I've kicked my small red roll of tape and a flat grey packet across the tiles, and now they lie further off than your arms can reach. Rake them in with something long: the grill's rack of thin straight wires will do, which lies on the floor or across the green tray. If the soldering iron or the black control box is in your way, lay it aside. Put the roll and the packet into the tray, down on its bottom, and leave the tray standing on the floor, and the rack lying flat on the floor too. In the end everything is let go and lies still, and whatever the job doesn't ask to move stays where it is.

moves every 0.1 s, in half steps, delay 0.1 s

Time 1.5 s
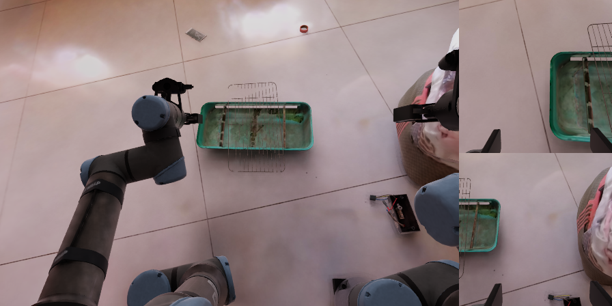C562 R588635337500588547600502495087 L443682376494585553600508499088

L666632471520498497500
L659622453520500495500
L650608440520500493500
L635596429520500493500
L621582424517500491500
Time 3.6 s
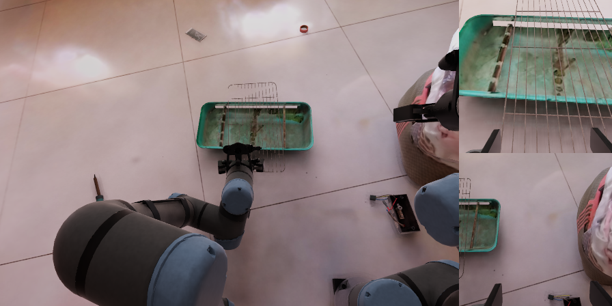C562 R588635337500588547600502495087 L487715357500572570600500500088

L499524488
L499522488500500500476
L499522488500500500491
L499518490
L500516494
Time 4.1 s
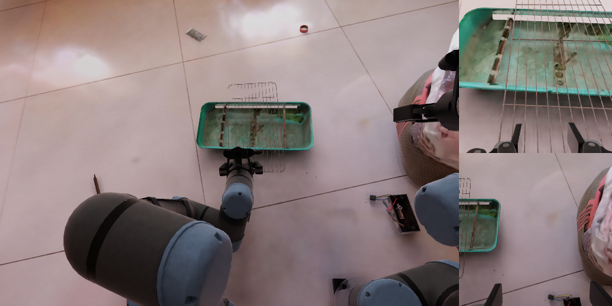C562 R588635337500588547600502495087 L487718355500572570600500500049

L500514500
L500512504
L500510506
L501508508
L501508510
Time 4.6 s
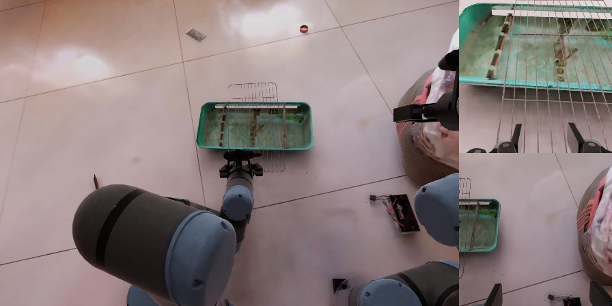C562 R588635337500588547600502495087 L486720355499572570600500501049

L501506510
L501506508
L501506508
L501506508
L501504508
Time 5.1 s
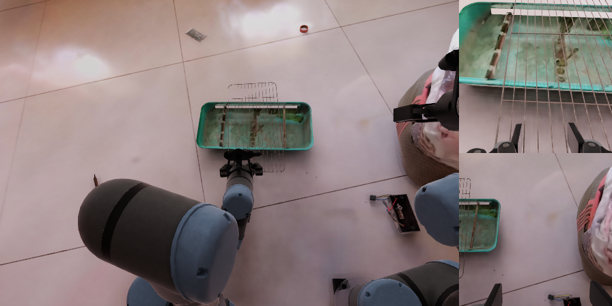C562 R588635337500588547600502495087 L486721356499572570600500501049

L501504508
L501504508
L501504508
L500504506
L500502504
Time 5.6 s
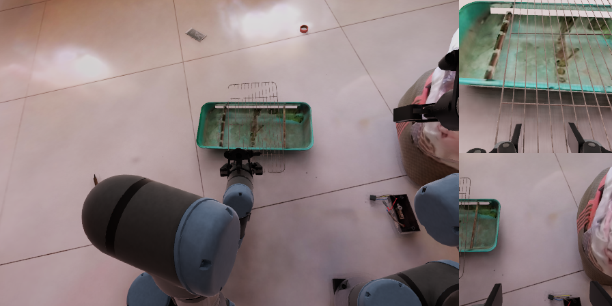C562 R588635337500588547600502495087 L486722357499572570600500501049

hold
hold
L500500502500500500460
L500500502500500500460
L500500502500500500460
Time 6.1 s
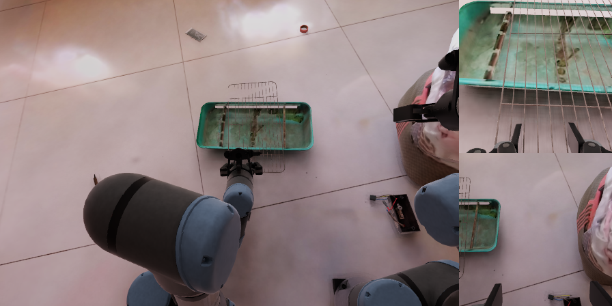C562 R588635337500588547600502495087 L486722357499572570600500501049

hold
L500500500500500500460
L500500500500500500460
L500496500500500500460
L500492500
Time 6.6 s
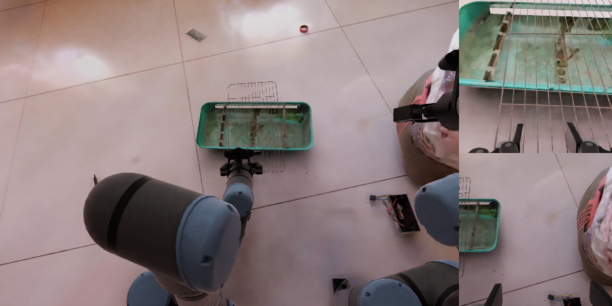C562 R588635337500588547600502495087 L486722357499572570600500500046

L500492500
L500492500
L500494500
L500496500
hold
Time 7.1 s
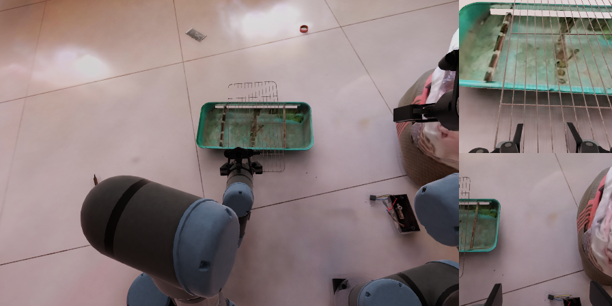C562 R588635337500588547600502495087 L486722357499572569600500500046

L500486504
L503454510506500500490
L505404518512500499490
L507350522518500501490
L507304518522500501490
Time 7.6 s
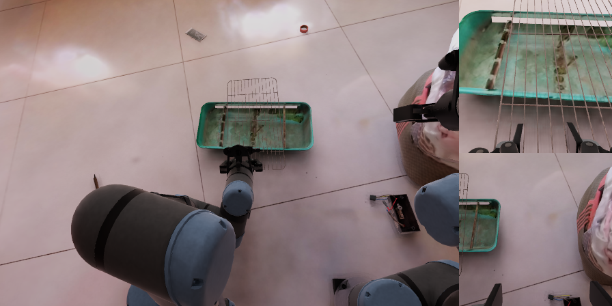C562 R588635337500588547600502495087 L487716358500570571600500501046

L505272508526500500490
L500264494526500500490
L493282482524500500490
L493326478518500501490
L493384482512500499490
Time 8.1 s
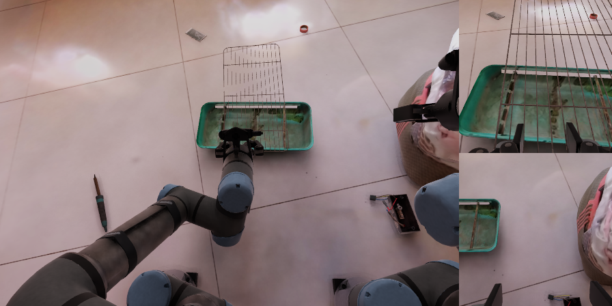C562 R588635337500588547600502495087 L487684359499561579600500501046

L495432488508500499490
L497466492
L500484496
L500494498
hold
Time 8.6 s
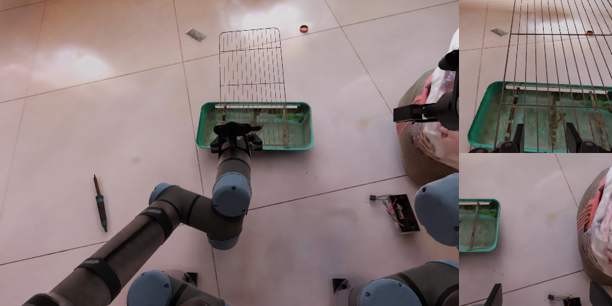C562 R588635337500588547600502495087 L486673357500557582600500501046

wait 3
L502500506
L509496521498502500490
L521490545
L533482572496506502490
L547478603494508502490
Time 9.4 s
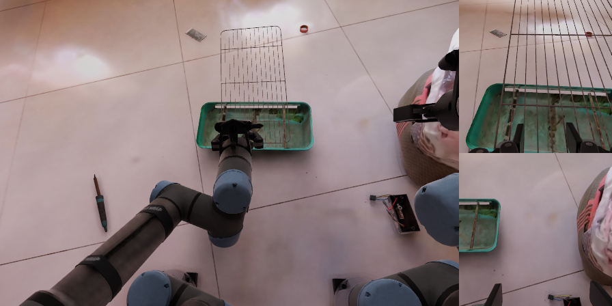C562 R588635337500588547600502495087 L488672360500557582600500500046

L559474634492510505490
L571474664492512505490
L581476691490514505490
L587484715490516505490
L592492734490518505490
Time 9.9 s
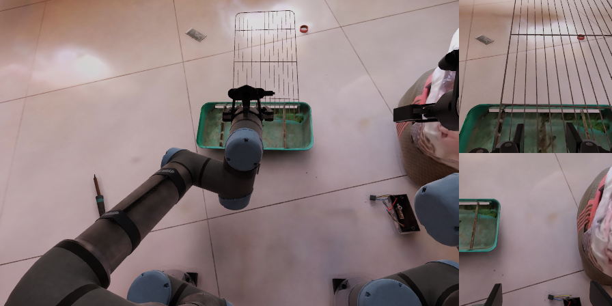C562 R588635337500588547600502495087 L497668380503560580600502495046

L593506748490520505490
L571510694492516503490
L570522700492516503490
L568534708490518503490
L572550730490520503490
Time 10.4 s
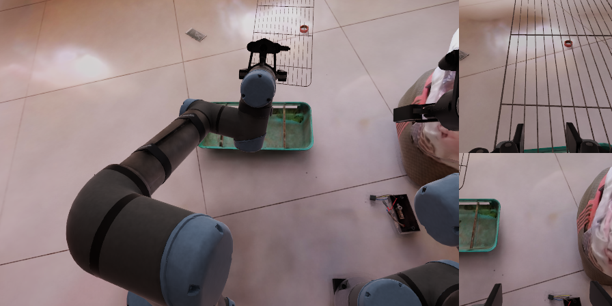C562 R588635337500588547600502495087 L510668413509564577599503485046

L573566744490520503490
L555558689492516503490
L551570687492516503490
L544584683492518503490
L543598690492518501490
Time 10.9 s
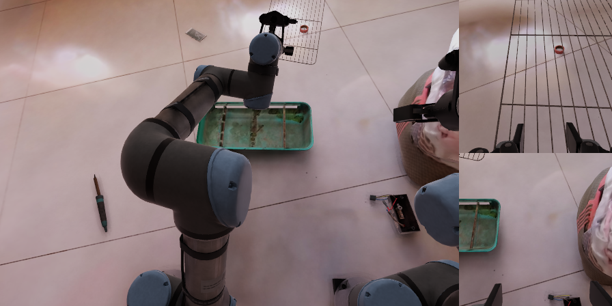C562 R588635337500588547600502495087 L520676445515567572597504476046

L541612692492520501490
L536622682492520501490
L529626664492518501490
L522624645492518501490
L516618623494516500490
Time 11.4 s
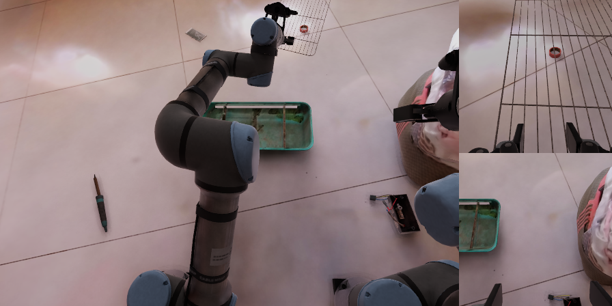C562 R588635337500588547600502495087 L526692473522570568594504466046

L511610601494514500490
L508596582496512500490
L504578562496510500490
L501558542498506498490
L500538526
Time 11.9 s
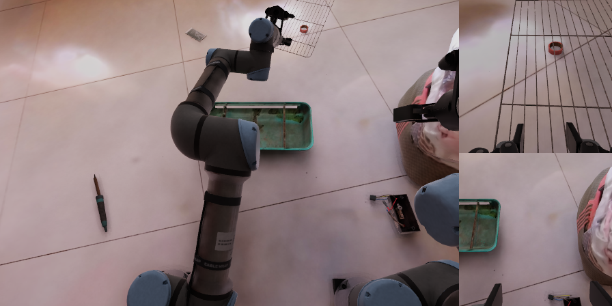C562 R588635337500588547600502495087 L528707488526572565591503459046

L499524514
L499514508
L498508504
L498506502
L498504500
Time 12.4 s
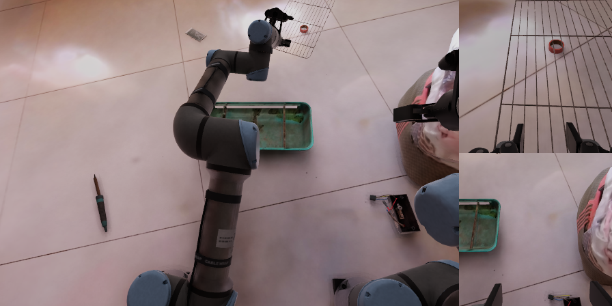C562 R588635337500588547600502495087 L528710491528572564591502458046

hold
hold
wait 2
L500508500496500502490
L500522504488500507490
L498540504479500511490
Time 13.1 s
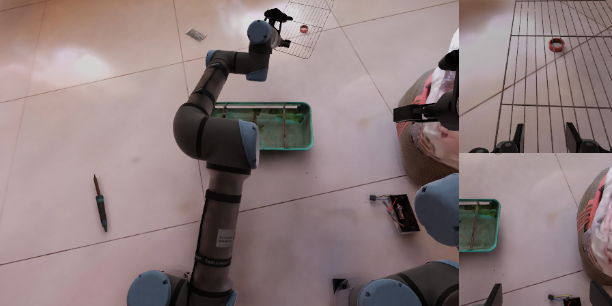C562 R588635337500588547600502495087 L528711491528572563591502458046

L498556502471500514490
L498562496467500516490
L497554492471500514490
L497538492479502509490
L500522494488502507490
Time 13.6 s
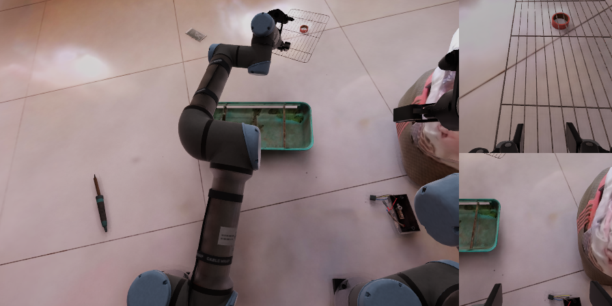C562 R588635337500588547600502495087 L527719491522582553591502458046

L500512496494502502490
L500506498
L502504498
hold
L495494492498500502490
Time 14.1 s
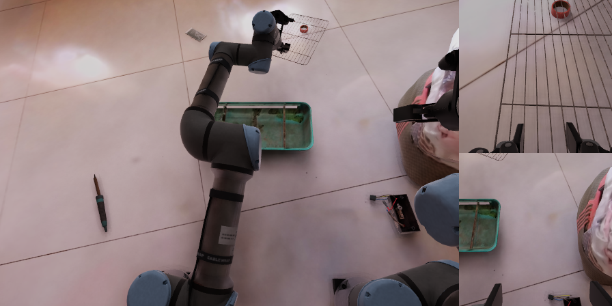C562 R588635337500588547600502495087 L527721490521584549590502457046

L482472475492498505490
L460442443483498511490
L433402402473498516490
L406368352463498521490
L382342297454498525490
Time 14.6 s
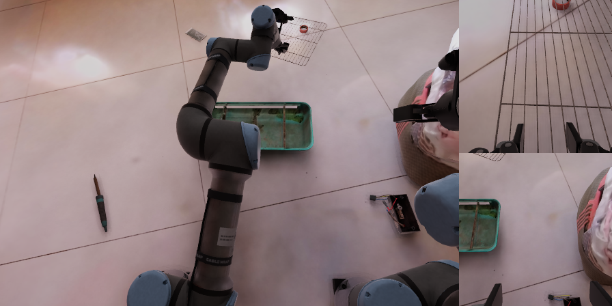C562 R588635337500588547600502495087 L523716484518588544591503458046

L402372326463498521490
L389364287457500523490
L419402337469500516490
L404392292463500519490
L393386251459502521490
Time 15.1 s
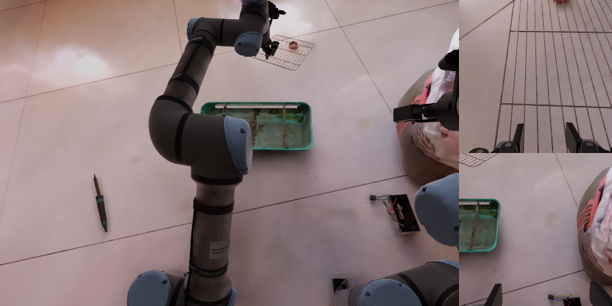C562 R588635337500588547600502495087 L508696457507597524590504457046

L412408291467502516490
L404408262465502516490
L408416260465502516490
L427436310473502512490
L434444320475502512490
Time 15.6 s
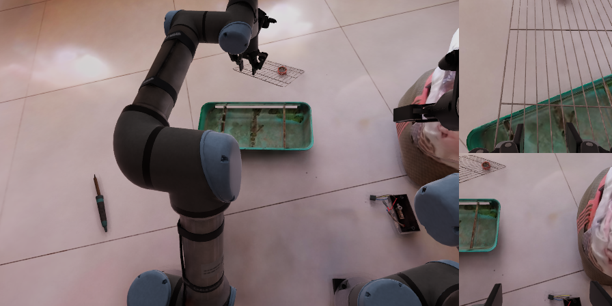C562 R588635337500588547600502495087 L494682423499600505590503456046

L451458361481502509490
L465472402486500507490
L478482437492500505490
L488490467
L493494482
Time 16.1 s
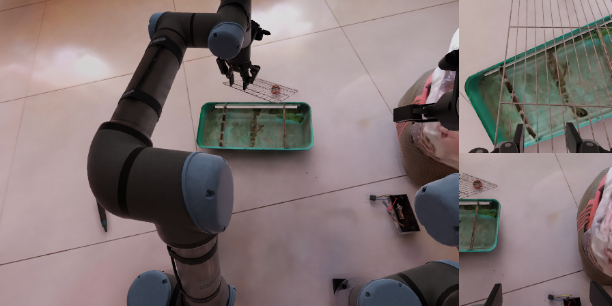C562 R588635337500588547600502495087 L487677404494600495589503455046

L495496492
L496496496
L498496498
hold
hold
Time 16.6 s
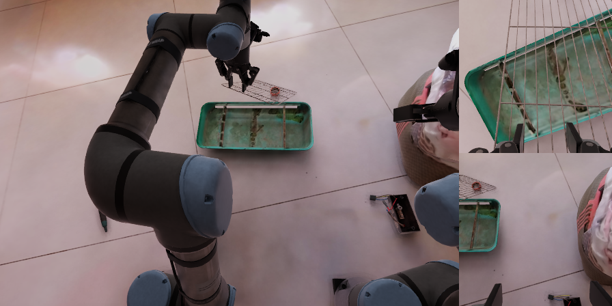C562 R588635337500588547600502495087 L486676402494600495589503455046

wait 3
L490504531504496498490
L459512609516486493490
L406526717531472488490
L411526702527474490490
L349540783541464487490
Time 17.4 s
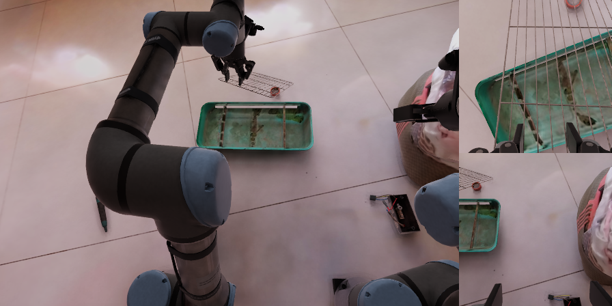C562 R588635337500588547600502495087 L482677413496600500591504460046

L375532721531472490490
L307544782545462487490
L342536715535470490490
L376528659526478492490
L319538695536470494490
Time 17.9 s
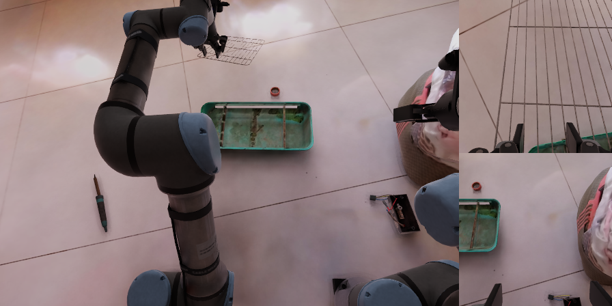C562 R588635337500588547600502495087 L460682450500598520597504477046

L356530648528478494490
L288542689538468493490
L331534644530476496490
L304538650534474496490
L326534620528478498490
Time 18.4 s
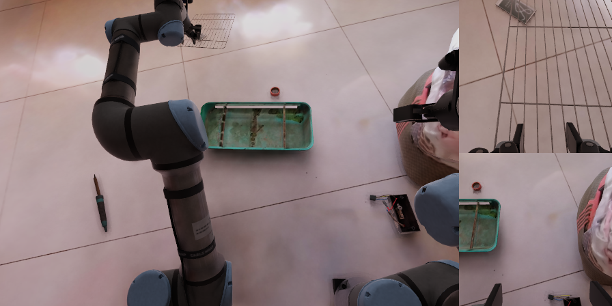C562 R588635337500588547600502495087 L435687476500593536600504491046

L370526587522484499490
L413518554514490499490
L452512529508494499490
L477508516
L490506507
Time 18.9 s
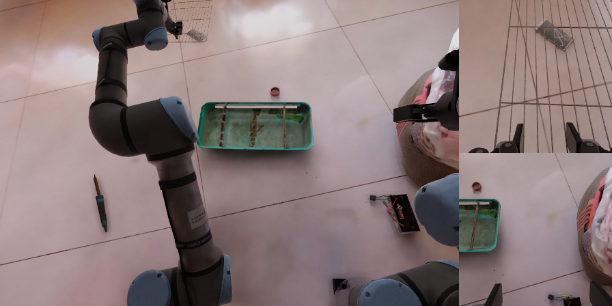C562 R588635337500588547600502495087 L417690488497589545600504499046

L496506504
L498504502
hold
hold
hold
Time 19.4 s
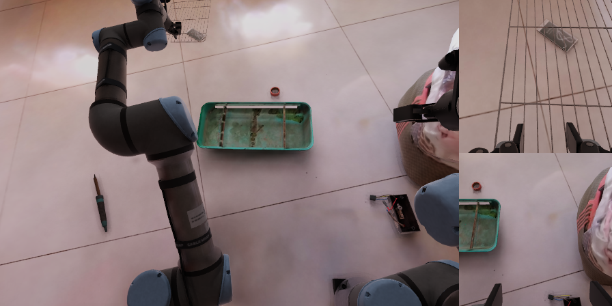C562 R588635337500588547600502495087 L416690489497589546600504500046

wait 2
L502520500492500499490
L502566498480500499490
L504610496468500498490
L503622492464500500490
L503598492472500500490
L502566494482500499490
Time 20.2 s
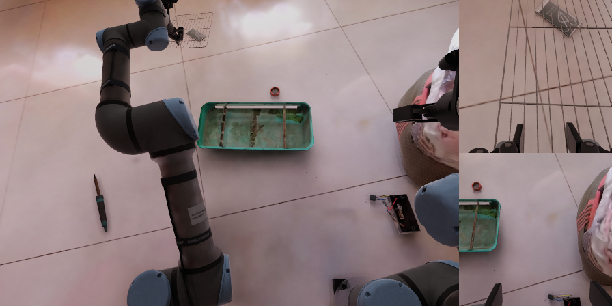C562 R588635337500588547600502495087 L416701488497593536600503500046

L502536496490500501490
L502518498
L502508498
L502506500
hold
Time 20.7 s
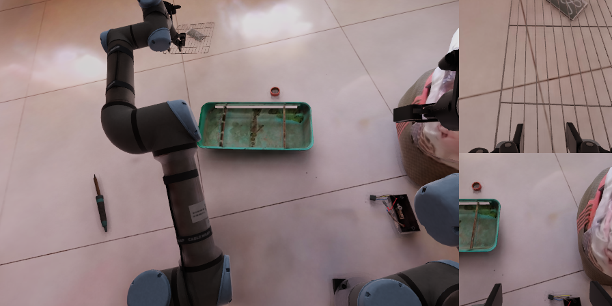C562 R588635337500588547600502495087 L416707488497595530600503500046

hold
hold
hold
hold
L497490484496500500490
L492466444488500501490
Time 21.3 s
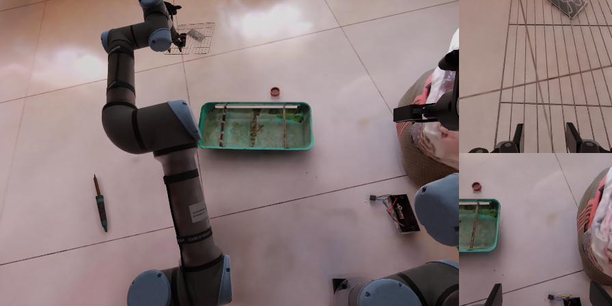C562 R588635337500588547600502495087 L416707488497595530600503500046

L488432379474500502490
L485392303460500503490
L485364224448500502490
L488386264456500501490
L495378218452500501490
